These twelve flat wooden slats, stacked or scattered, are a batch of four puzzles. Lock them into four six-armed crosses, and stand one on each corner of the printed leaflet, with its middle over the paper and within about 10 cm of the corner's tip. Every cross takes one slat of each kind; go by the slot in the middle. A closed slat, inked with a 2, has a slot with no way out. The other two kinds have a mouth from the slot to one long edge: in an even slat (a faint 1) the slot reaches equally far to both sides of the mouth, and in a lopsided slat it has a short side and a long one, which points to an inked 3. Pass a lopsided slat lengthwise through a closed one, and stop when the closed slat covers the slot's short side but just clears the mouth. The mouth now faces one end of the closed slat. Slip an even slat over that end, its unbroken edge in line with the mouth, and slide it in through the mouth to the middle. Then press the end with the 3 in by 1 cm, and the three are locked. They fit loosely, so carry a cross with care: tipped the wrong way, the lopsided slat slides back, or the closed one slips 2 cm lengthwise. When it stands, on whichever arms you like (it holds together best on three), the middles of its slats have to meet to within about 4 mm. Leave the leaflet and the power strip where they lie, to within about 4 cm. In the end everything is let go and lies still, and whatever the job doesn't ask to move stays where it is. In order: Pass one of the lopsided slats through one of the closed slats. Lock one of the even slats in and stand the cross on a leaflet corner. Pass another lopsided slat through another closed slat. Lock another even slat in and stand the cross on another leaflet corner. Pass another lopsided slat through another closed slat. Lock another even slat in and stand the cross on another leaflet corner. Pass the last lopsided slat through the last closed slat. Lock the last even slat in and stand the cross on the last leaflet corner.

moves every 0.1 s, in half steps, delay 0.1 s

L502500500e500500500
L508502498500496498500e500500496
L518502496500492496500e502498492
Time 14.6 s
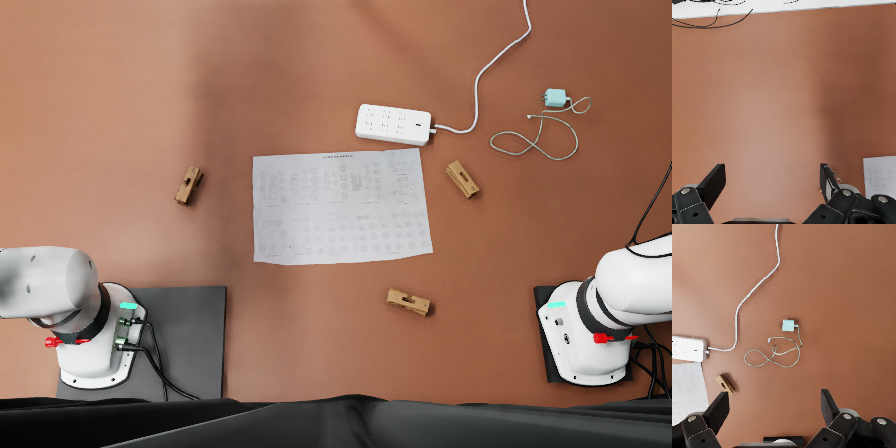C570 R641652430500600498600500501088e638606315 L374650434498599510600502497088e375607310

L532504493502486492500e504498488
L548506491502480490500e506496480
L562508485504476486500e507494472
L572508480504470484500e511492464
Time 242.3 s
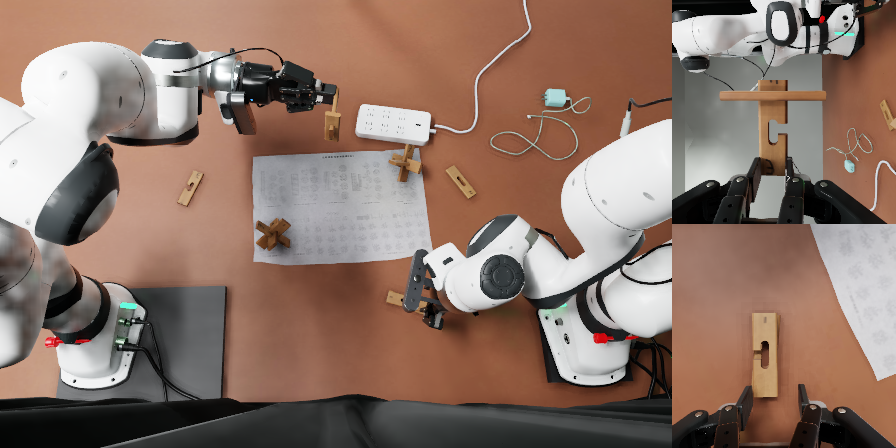C570 R553768299486599507525497597048e615608306 L501697385599500485500600501026e414617308

R491528478492500500500
R494520480494500500500
R496516480494500500500
R498512480494500498500
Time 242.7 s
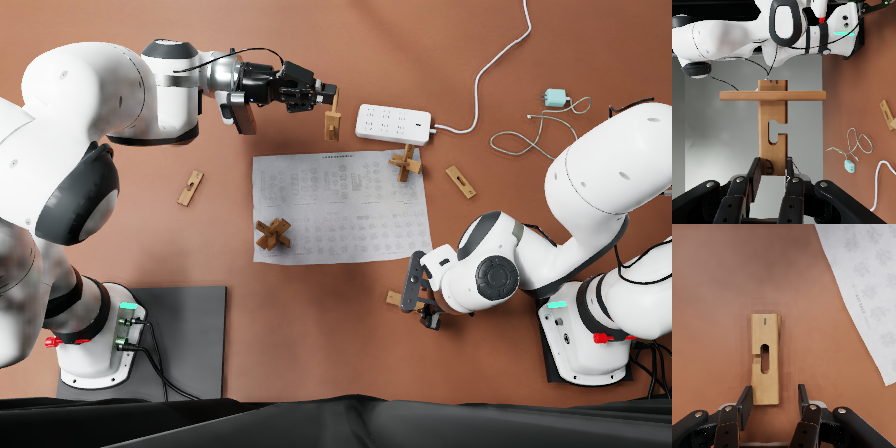C570 R552770299486599506526497597048e611610312 L501697385599500485500600501026e414617308

R500510482494500498500
R500508482494500498500
R502508482494500500500
R502506484
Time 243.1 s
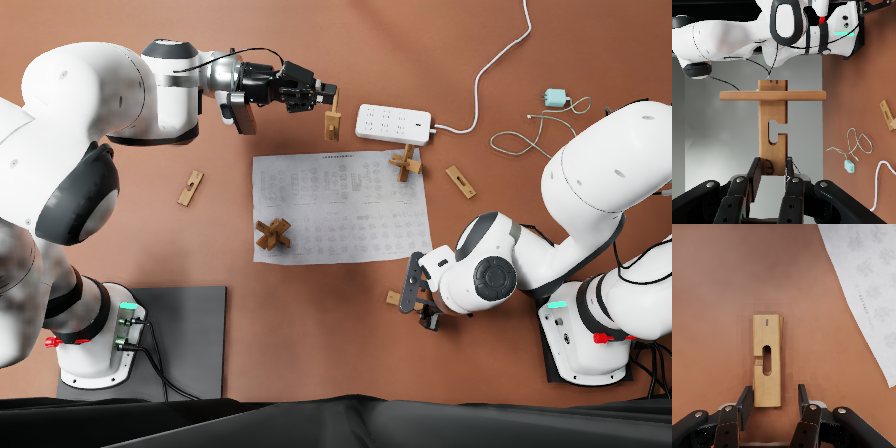C570 R552771298486599506526498597048e610611313 L501697385599500485500600501026e414617308

R500504488
R498502494
hold
hold
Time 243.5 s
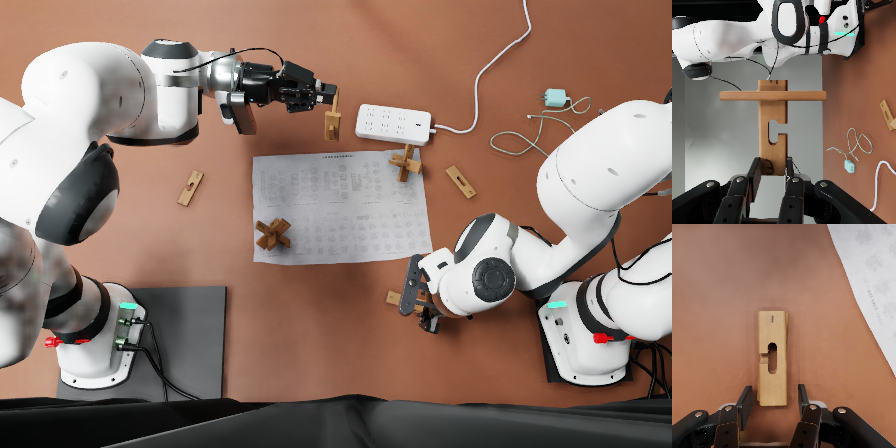C570 R552772297487599504526499597048e609611314 L501697385599500485500600501026e414617308

hold
R500496498
hold
hold
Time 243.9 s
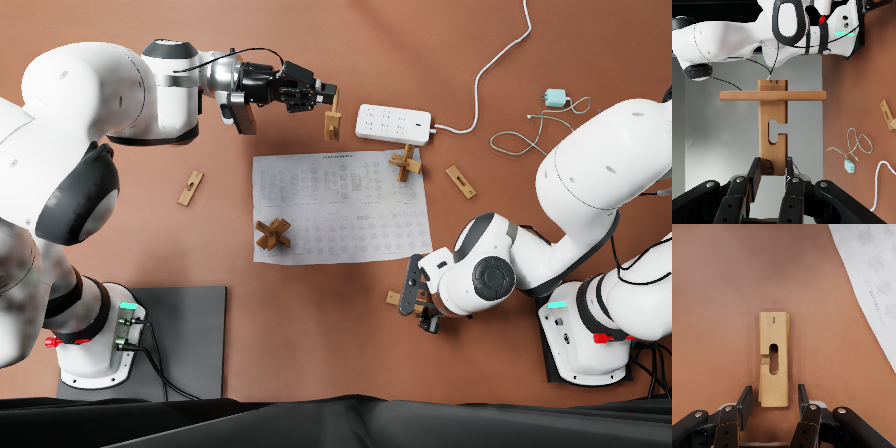C570 R551772297486599503526500597048e609612314 L501697385599500485500600501026e414617308

hold
hold
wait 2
R502498502500500500460
R502498502500500500460
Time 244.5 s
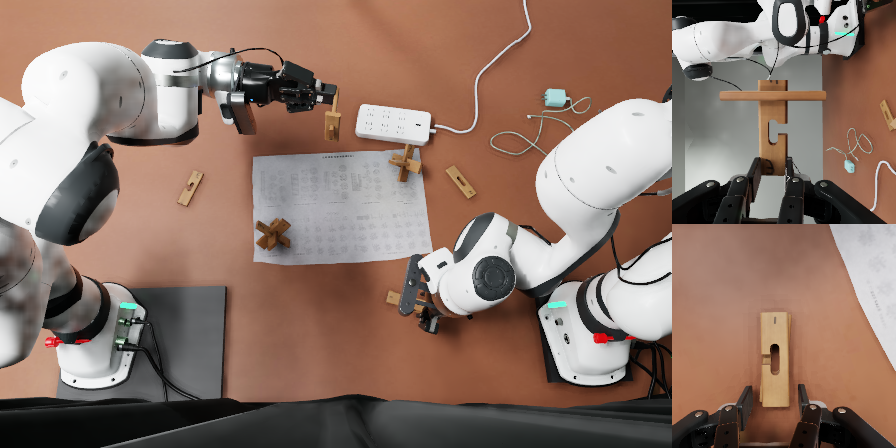C570 R551772297486599503526500597046e609612314 L501697385599500485500600501026e414617308

R502498502502500500460
R502498502502500500466
R502498502502500500473
R504500502500500498473
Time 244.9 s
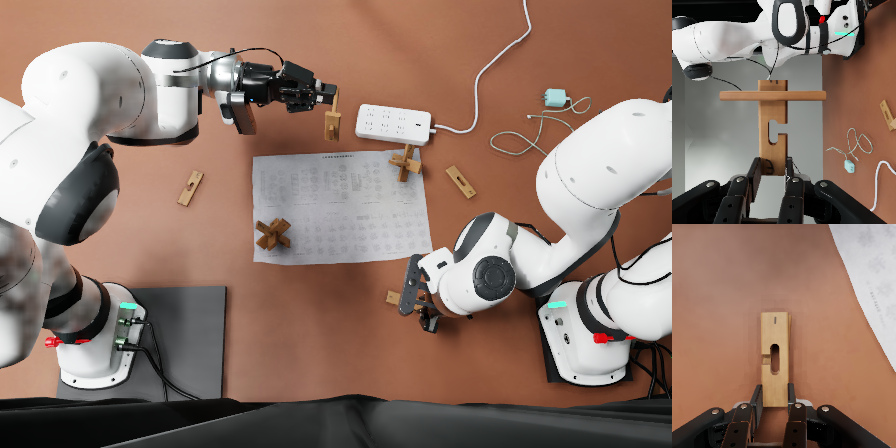C570 R551772297486599503526500597027e609612314 L501697385599500485500600501026e414617308

R504500500500500498473
hold
hold
hold
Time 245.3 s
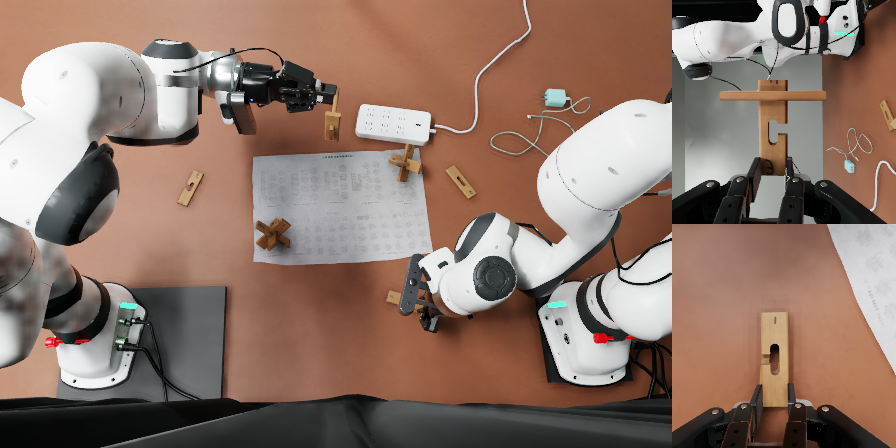C570 R552772297486599504526500596027e610611314 L501697385599500485500600501026e414617308

hold
R500492500
R500484500
R500468502
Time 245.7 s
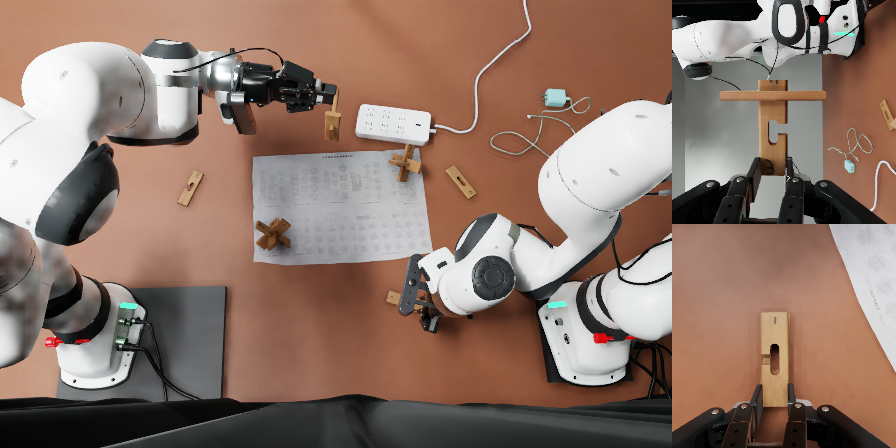C570 R552772297487599503526500597027e610611313 L501697385599500485500600501026e414617308

R498460498
R504460506
R506446520506498504490
R507456528508498504490
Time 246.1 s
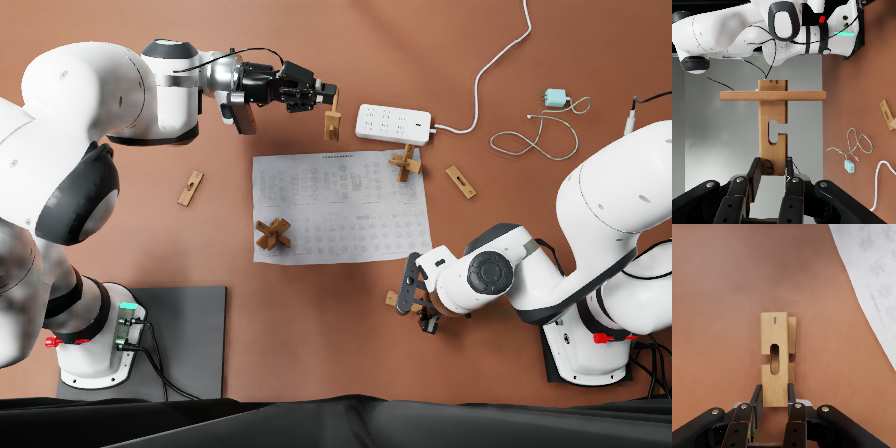C570 R551767295488599501527502596027e615608305 L501697385599500485500600501026e414617308

R499436532506496504490e594476396
R485418544502496506490e608480419
R477404561500496506490e617482441
R479414557498494504490e601486464
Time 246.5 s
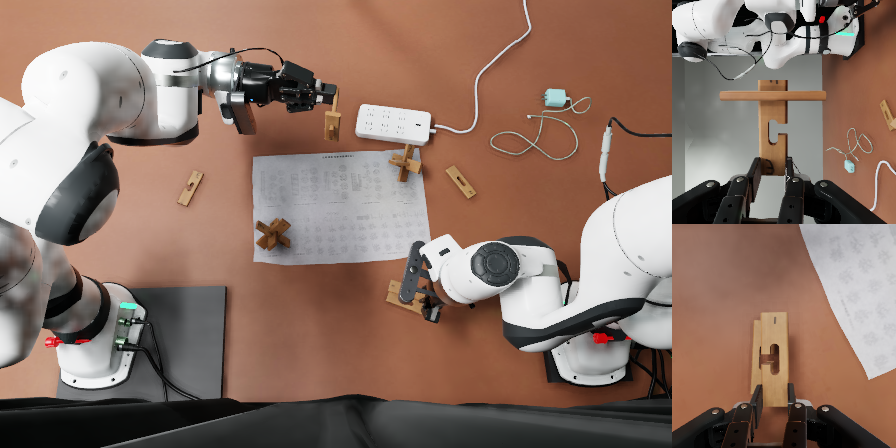C570 R551764301488599504528499596027e621605293 L501697385599500485500600501026e414617308

R485434542
R491460526
R496480514498498494490
R496490508496498494490
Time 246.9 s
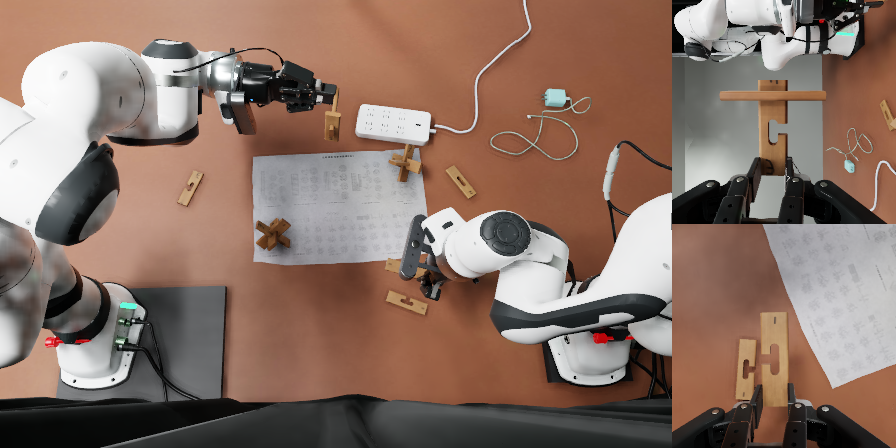C570 R549752311484599505527499596027e634604288 L501697385599500485500600501026e414617308

R494494506496498494490
R494494510496498494490
R494494510496498494490
R494494510496498494490
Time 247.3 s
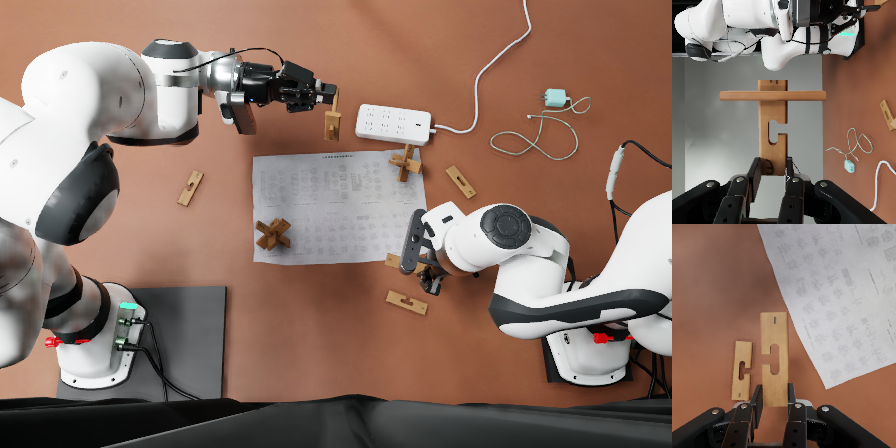C570 R548750313484599505527499596027e636604287 L501697385599500485500600501026e414617308

R494496506496498494490
R496498502496500494490
R496500498496500494490
R498502498496500494490
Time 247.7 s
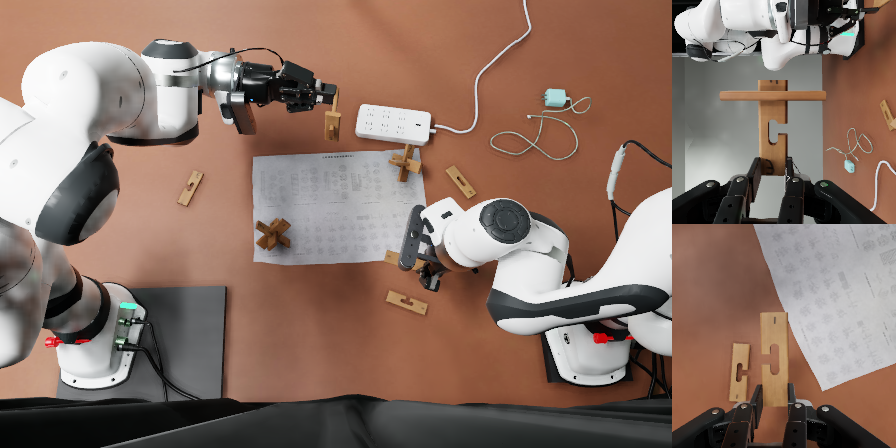C570 R548749314484599505526499596027e636604288 L501697385599500485500600501026e414617308

R498502498496500494490
R498502498496500494490
R496502498498498494490
R496502496
R498504496
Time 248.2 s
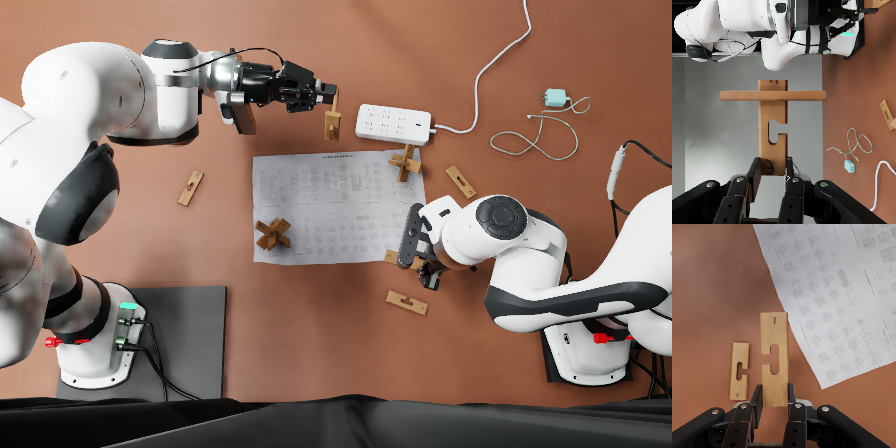C570 R548749314486599504527500596027e636604288 L501697385599500485500600501026e414617308

R500506498
R500506498
R500506498
hold
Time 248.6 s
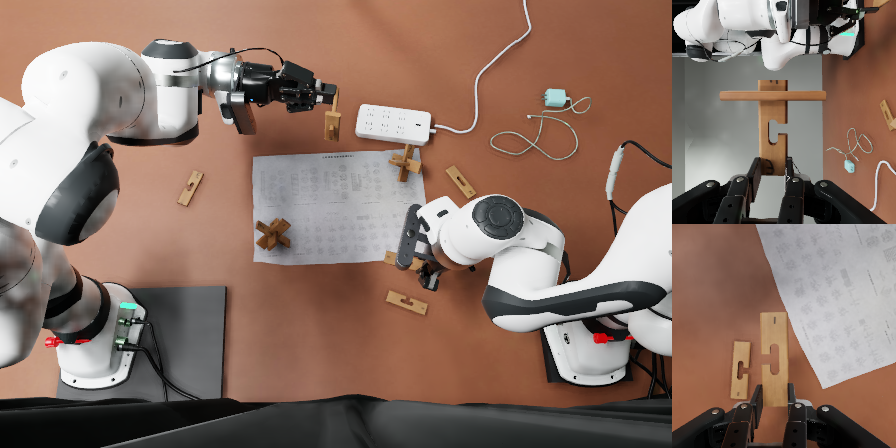C570 R548749314487599504526500597027e636604288 L501697385599500485500600501026e414617308

hold
hold
hold
hold
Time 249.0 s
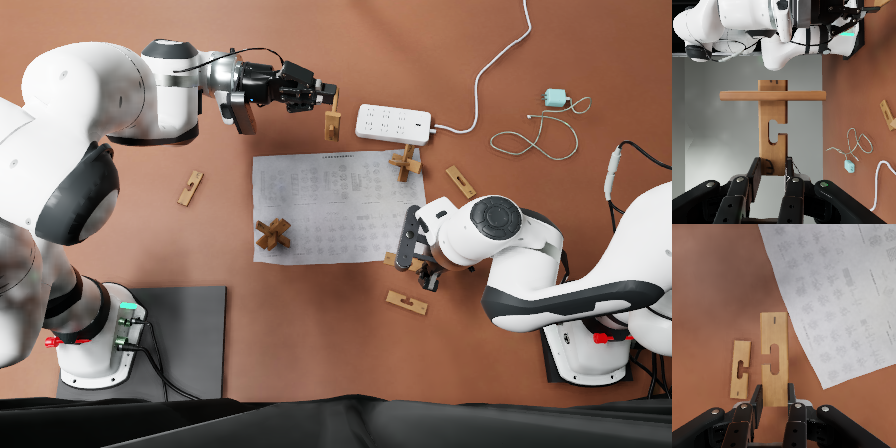C570 R548750314487599504525500597027e635604289 L501697385599500485500600501026e414617308

R488492518500502504490
R477484539500500506490
R463476561500498510490
R456472575502494512490
R458476573502492512490
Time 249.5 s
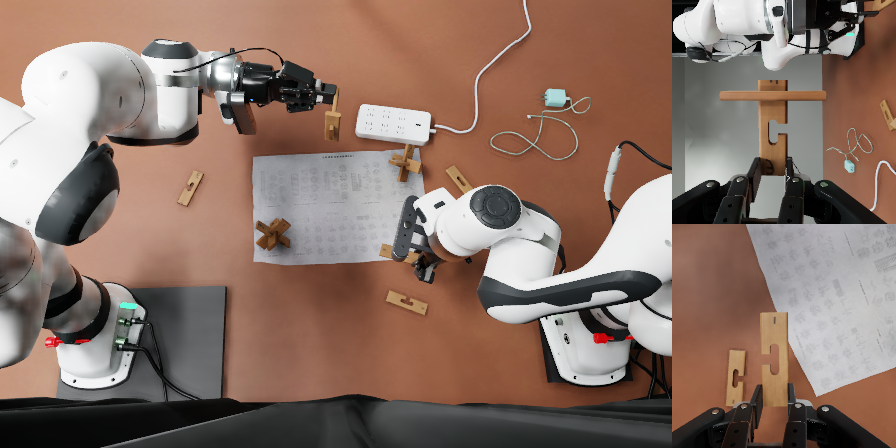C570 R545748317485599504526500596027e635604289 L501697385599500485500600501026e414617308

R458476577502492514490
R456476581502490514490
R452476585502490516490
R463484561502494514490
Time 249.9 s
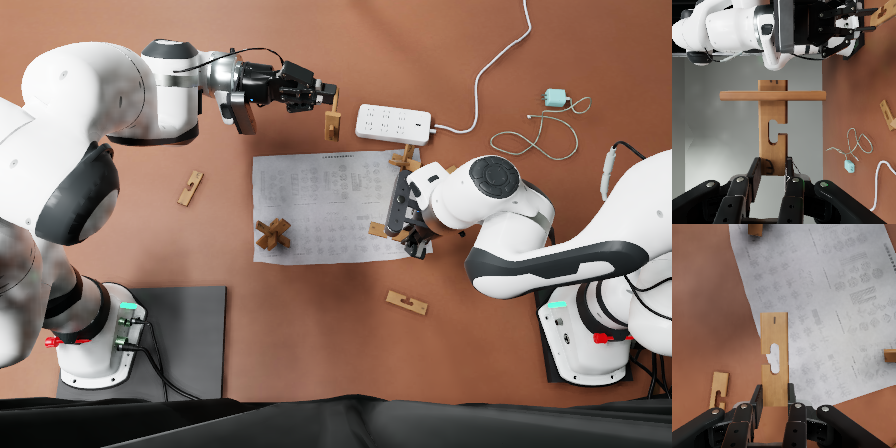C570 R538742330478597505523500597027e633604293 L501697385599500485500600501026e414617308

R461484559500494514490
R457480559502492516490
R450474571502490520490
R459480555502492516490
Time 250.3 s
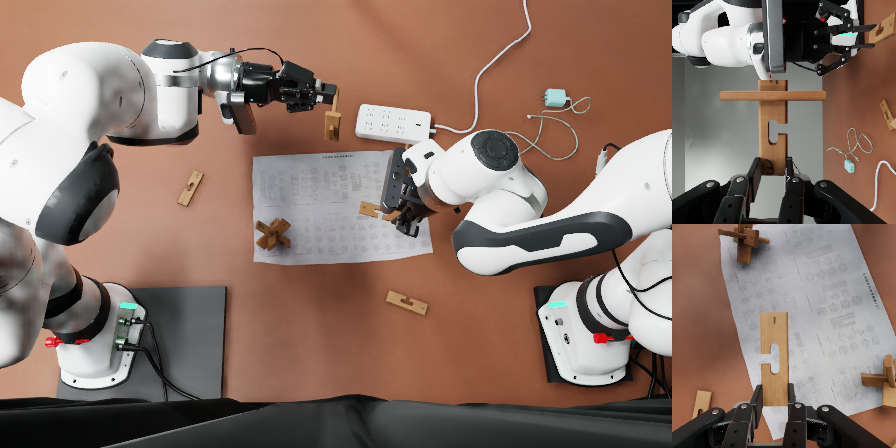C570 R533739340471596505520501598027e631604296 L501697385599500485500600501026e414617308

R457480557502492516490
R453478559502492516490
R448472569504490518490
R459478555504492514490
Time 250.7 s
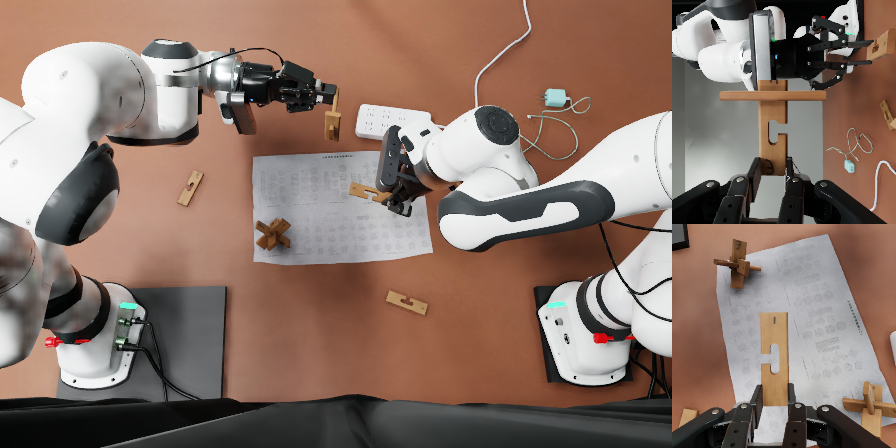C570 R527735349464593505517501599027e628604299 L501697385599500485500600501026e414617308

R455476555504494514490
R451474557504494514490
R443466563504492516490
R455476551502494512490
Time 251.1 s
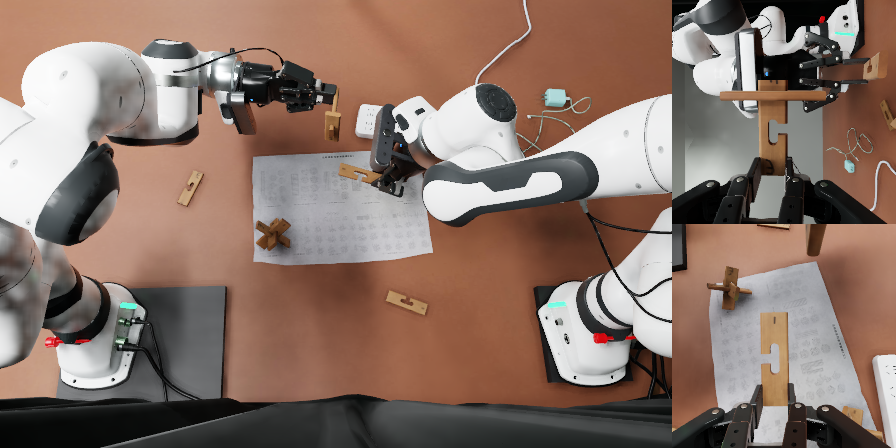C570 R521730358458590506514500599027e625605302 L501697385599500485500600501026e414617308

R447466549500494512490
R435454550500494510490
R431444538500494508490
R433442526498496506490
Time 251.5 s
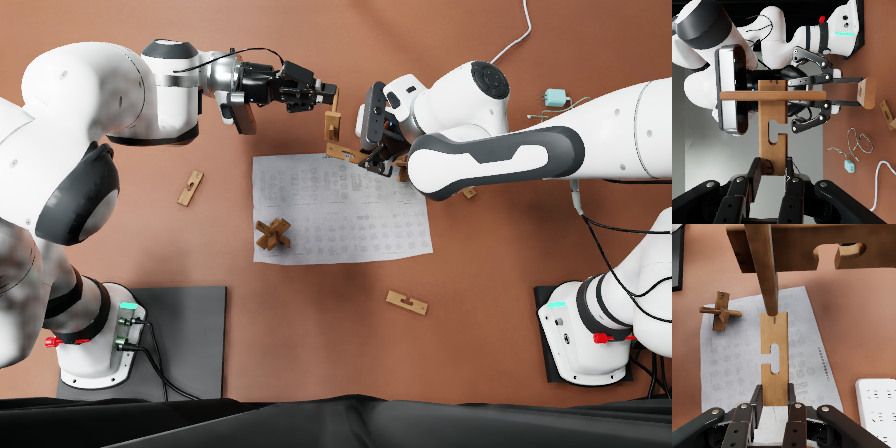C570 R514724366453588507513499599027e622606304 L501697385599500485500600501026e414617308

R456462513
R476482507
R492498502
R500504502
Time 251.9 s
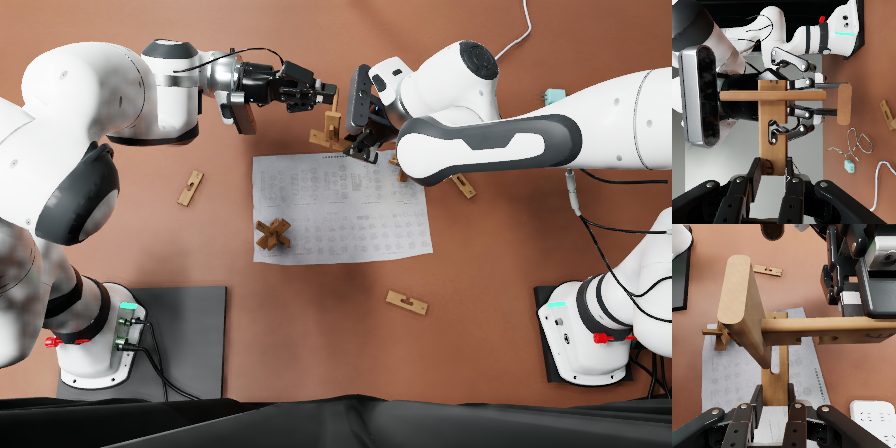C570 R507718368450587506511499599027e621606305 L501697385599500485500600501026e414617308

R502504500
hold
hold
hold
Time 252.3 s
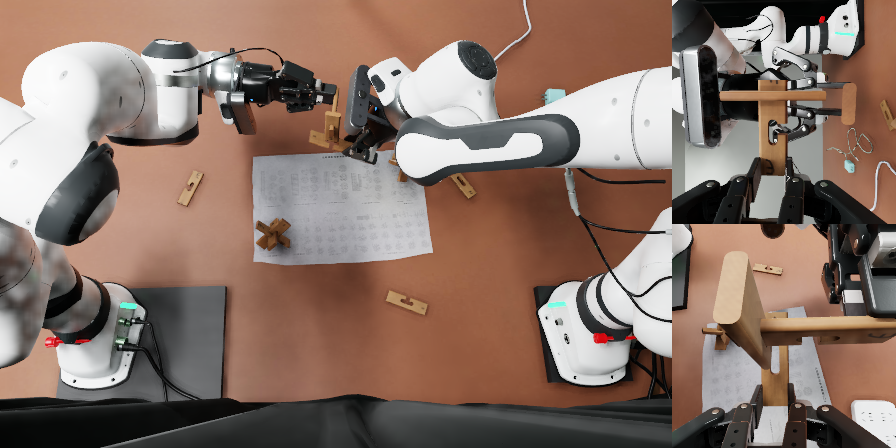C570 R507718368451587506511500599027e621606305 L501697385599500485500600501026e414617308

hold
hold
hold
hold
